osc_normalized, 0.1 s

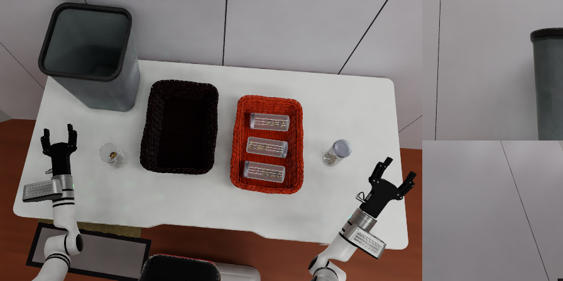R 390 -490 235, 79 -44 41, -40 -90 -19, 62. L 432 435 132, 95 29 6, 29 -96 8, 62. Camera 111 -47 1110, 33 4 -94, 11 -99 0

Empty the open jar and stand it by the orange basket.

[0.000, 0.000, 0.000, 0.000, 0.000, 0.000, -1.00, -0.062, -0.046, -0.030, -0.006, 0.045, -0.047, -1.00]
